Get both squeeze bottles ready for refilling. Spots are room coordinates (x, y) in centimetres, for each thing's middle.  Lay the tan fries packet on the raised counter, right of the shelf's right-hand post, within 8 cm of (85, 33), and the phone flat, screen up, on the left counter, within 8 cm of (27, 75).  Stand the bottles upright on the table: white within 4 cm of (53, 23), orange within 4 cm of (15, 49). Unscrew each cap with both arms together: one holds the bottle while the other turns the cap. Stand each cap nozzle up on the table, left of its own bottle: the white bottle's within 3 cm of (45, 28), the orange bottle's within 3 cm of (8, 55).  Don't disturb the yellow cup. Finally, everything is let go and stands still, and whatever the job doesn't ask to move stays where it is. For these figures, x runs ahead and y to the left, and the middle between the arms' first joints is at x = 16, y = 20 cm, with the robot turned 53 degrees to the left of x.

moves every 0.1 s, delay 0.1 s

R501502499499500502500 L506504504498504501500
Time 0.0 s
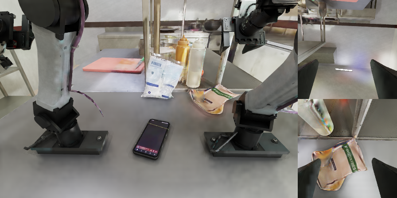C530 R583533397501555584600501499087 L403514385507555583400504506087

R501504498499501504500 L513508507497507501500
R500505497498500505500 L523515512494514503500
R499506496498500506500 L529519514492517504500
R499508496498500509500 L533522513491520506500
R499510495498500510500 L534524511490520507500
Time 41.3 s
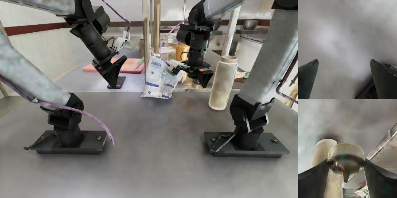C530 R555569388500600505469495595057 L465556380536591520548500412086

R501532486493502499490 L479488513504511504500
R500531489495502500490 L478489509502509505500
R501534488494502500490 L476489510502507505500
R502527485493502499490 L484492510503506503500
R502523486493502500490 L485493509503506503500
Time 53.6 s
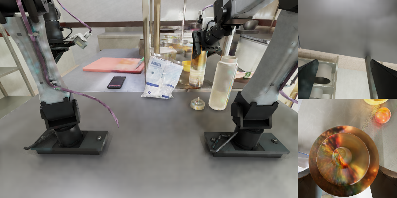C530 R562544424477557579596502526064 L411543388498600500521500402086

R491472458508493502490
R488474457508492502490
R484476458508491503490
R480477459507490503490
R475479460507488503490
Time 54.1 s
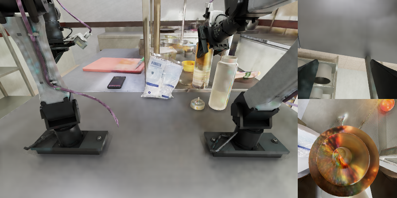C530 R560539407473556578595501531064 L411543388498600500521500402086

R471481461507487503490
R468483463507487503490
R466485465506488503490
R464488469505488503490
R465491472504491503490
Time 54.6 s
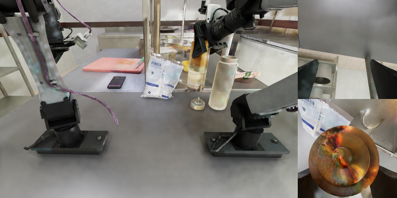C530 R547535392459554573587500549064 L411543388498600500521500402086

R465494477503492503490
R465495480503494503490
R464497486502495503490
R463497491503496504490
R462498497503496505490
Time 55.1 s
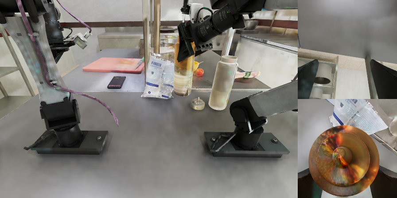C530 R529535383446554565577499564064 L411543388498600500521500402086

R463500500502497504490
R463502501501497503490
R462502502501496503490
R461498504502496505490
R459493505502496506490
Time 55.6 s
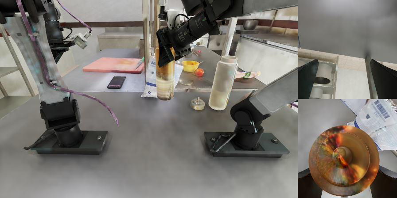C530 R512540382440556558569499573064 L411543388498600500521500402086

R458490505503496506490
R456485505503495506490
R454477507505495508490
R452472509506495510490
R451472510505496510490
